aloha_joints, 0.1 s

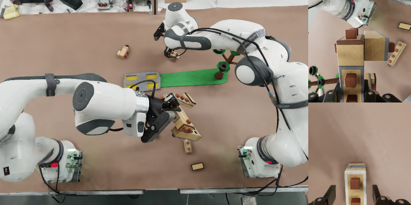R joints 27 53 12 -70 -12 121 -19, 610 -88 44, -2 -1 -100, 87 -49 -1, 59. L joints -78 -20 -4 -142 -6 167 71, 104 -51 394, 12 -64 -76, -51 61 -60, 31. Camera -94 18 1032, 35 1 -94, -1 -100 -1
[-1.355, -0.342, -0.076, -2.471, -0.104, 2.908, 1.244, 0.37, 0.473, 0.932, 0.205, -1.213, -0.205, 2.120, -0.331, 0.68]

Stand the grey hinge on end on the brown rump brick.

[-1.355, -0.342, -0.076, -2.471, -0.104, 2.908, 1.244, 0.00, 0.477, 0.950, 0.199, -1.212, -0.214, 2.159, -0.326, 0.68]
